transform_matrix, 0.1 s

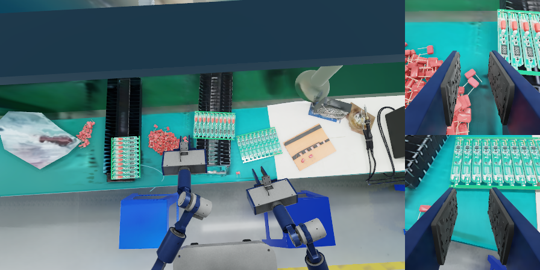R 538 -130 64, 72 15 -68, 21 -98 0, 27. L 679 143 74, 75 -1 -66, -1 -100 0, 24. Camera 446 88 1162, 22 -1 -97, -6 -100 0
right matrix: 0.666 0.206 0.717 0.538 0.143 -0.979 0.148 -0.130 0.732 0.004 -0.681 0.064; gripper: 0.027
left matrix: 0.664 -0.008 0.748 0.679 -0.003 -1.000 -0.008 0.143 0.748 0.003 -0.664 0.074; gripper: 0.024

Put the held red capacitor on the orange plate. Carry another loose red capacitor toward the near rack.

right matrix: 0.671 0.171 0.722 0.530 0.119 -0.985 0.122 -0.100 0.732 0.004 -0.681 0.062
left matrix: 0.656 0.053 0.753 0.698 0.038 -0.999 0.038 0.171 0.754 0.004 -0.657 0.067; gripper: 0.022
